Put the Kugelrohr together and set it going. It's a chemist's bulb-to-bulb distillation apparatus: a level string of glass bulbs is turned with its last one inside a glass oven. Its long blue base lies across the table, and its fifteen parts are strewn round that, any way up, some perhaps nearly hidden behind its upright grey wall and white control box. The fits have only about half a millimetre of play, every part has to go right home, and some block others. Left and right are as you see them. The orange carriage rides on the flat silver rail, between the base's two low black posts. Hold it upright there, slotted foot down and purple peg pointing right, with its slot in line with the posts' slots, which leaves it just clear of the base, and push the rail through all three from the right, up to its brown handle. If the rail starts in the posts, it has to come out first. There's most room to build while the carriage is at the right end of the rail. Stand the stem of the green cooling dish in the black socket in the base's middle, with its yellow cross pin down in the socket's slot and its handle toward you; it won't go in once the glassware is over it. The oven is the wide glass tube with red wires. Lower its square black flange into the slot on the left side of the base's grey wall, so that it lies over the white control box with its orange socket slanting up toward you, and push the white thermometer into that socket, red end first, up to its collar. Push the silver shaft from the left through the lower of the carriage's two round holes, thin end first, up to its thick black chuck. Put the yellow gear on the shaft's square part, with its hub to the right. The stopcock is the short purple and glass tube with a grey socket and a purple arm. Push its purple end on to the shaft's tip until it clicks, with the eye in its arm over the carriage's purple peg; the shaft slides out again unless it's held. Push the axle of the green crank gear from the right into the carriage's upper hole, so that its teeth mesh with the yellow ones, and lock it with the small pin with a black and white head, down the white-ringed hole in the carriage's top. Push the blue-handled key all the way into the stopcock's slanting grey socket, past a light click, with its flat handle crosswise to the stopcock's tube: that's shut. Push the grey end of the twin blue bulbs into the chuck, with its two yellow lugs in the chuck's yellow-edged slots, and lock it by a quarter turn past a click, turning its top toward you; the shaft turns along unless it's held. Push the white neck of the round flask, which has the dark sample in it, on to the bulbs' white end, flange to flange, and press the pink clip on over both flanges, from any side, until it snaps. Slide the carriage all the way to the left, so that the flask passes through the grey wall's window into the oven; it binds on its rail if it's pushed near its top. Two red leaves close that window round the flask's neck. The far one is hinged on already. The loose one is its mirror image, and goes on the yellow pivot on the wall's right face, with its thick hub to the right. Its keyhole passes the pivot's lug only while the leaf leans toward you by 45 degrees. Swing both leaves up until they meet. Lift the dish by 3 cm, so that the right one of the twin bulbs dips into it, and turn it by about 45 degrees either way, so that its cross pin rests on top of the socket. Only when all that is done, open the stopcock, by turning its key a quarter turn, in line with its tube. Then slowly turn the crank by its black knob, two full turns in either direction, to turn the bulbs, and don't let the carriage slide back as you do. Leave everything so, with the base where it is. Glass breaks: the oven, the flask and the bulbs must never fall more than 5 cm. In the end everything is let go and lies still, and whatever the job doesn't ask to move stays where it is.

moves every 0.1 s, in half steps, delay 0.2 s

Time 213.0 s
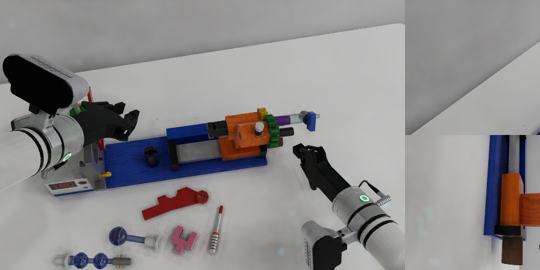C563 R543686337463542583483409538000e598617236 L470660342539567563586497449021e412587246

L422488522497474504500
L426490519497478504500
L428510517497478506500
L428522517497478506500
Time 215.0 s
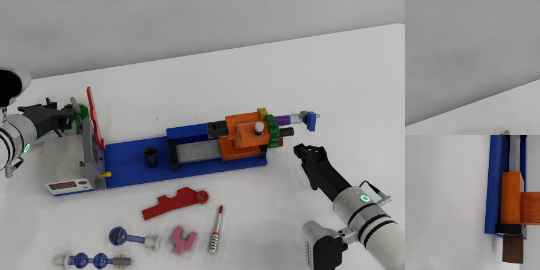C563 R543687337463542583483409538000e599616237 L440671350513572568598499482021e415593245

L494500501
L494500501
L496500501
Le503508494
Le503508494
L499504496
L498502498
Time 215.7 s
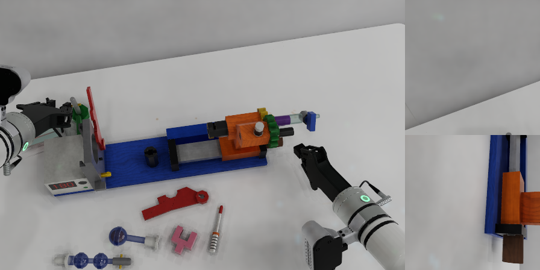C563 R543687337463542583483409538000e599616237 L440671351513571569598500482021e415593245

hold
hold
hold
hold
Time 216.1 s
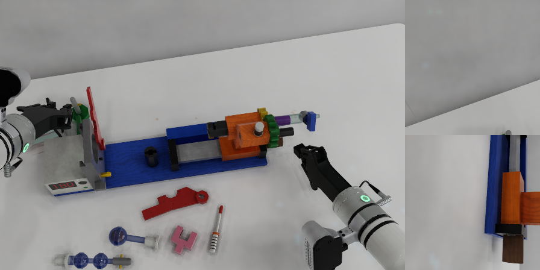C563 R543687337463542583483409538000e599616237 L440671350513572569598500482021e415594244

L501522518
L503538533
L511536536
L512520526
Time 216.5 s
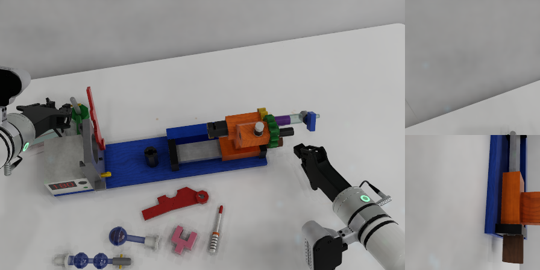C563 R543687337463542583483409538000e599616237 L439674352512572568598500482021e417594246

L509516522
L507516519
L509514520
L509512518
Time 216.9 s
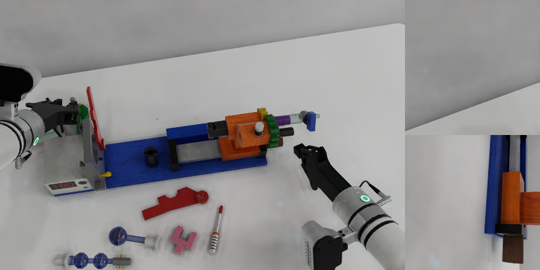C563 R543687337463542583483409538000e599616237 L440680357512572568598500482021e423595252

L506510513
L506506511
L506506511
L506508511
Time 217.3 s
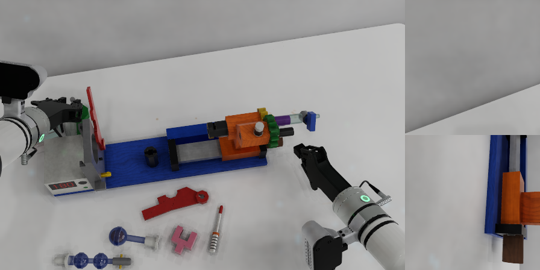C563 R543687337463542583483409538000e599616237 L440683360512572568598500482021e427596256

L504510511
L505506507
L506502501500500498479
L502500500502500500478
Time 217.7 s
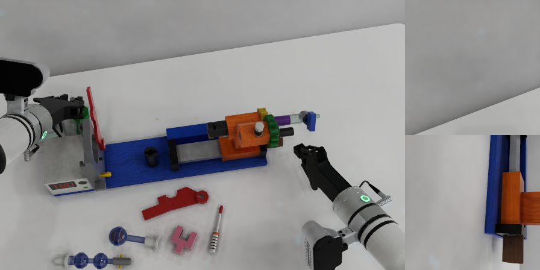C563 R543687337463542583483409538000e599616237 L441684362512572569598500482021e431598257

L500500500502500500489
L500500500500500500491
L500500500500500500491
L500500500500500500491
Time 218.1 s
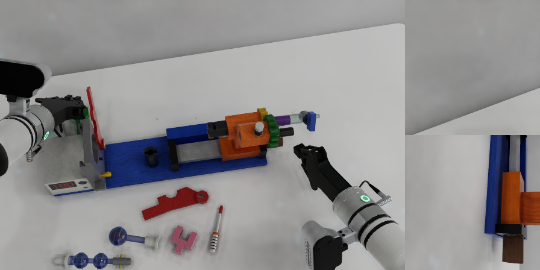C563 R543687337463542583483409538000e599616237 L441684362513571569598500482009e431598257

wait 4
R496478485512492500540 L500464502
R492458470526484500540 L497430504
R498458471527484498538 L486414502498506500491
R499464478523486497519 L483420493493502493491
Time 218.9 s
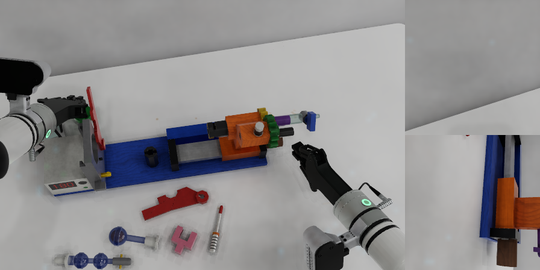C563 R542684335460537584482407532019e601615238 L443681361514572568599496484009e428595257

R495466479518488499506 L486428488492498487491
R495468477518486499500 L488428484490498484491
R496466475520486499500 L489428478487496480491
R497472477518488499500 L489438480487498482491
